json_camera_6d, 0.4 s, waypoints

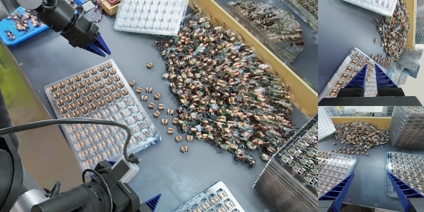R -37 178 813, 59 -17 79, 68 64 -37, 103. L -167 -167 1060, 66 45 60, 72 -14 -68, 26. Camera 914, 0 -53 -85
{"right": {"position": [-0.037, 0.178, 0.813], "rotation": [0.436, -0.752, -0.494, 0.679, 0.635, -0.369], "gripper": 0.103}, "left": {"position": [-0.167, -0.167, 1.060], "rotation": [0.223, -0.879, 0.421, 0.719, -0.143, -0.680], "gripper": 0.026}}

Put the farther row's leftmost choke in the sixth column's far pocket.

{"right": {"position": [-0.037, 0.178, 0.813], "rotation": [0.436, -0.752, -0.494, 0.679, 0.635, -0.369], "gripper": 0.103}, "left": {"position": [-0.085, -0.172, 1.100], "rotation": [-0.276, -0.664, 0.695, 0.848, -0.509, -0.150], "gripper": 0.026}}
